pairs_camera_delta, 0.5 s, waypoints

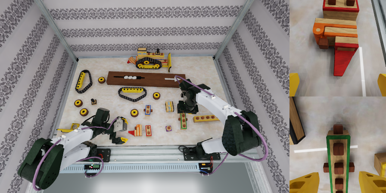R 241 94 835, 1 48 88, 100 4 -4, 46. L -111 207 824, 81 28 52, 6 83 -55, 92. Camera 848, -1 -49 -87

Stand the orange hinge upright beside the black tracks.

R: position x=+0 y=+0 z=+0 grip=-1 | L: position x=+32 y=-13 z=-9 rotation rx=+4.6 ry=+7.0 rz=-1.4 grip=+1
